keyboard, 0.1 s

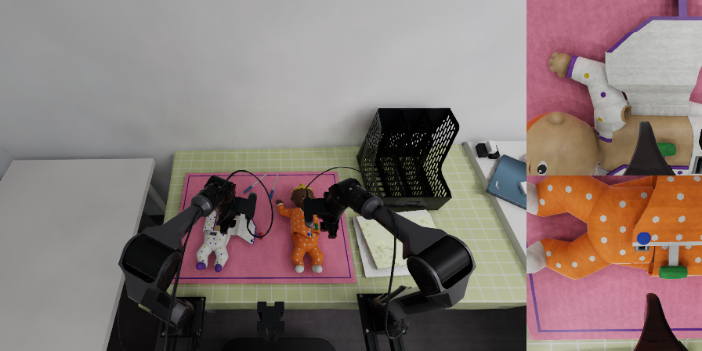R 174 825 337, -10 99 1, 1 -1 100, 36. L -126 837 357, 0 100 2, -13 2 -99, 37. Camera 934, -2 85 53, 100 2 0

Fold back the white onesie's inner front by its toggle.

L> a5 r1 w1
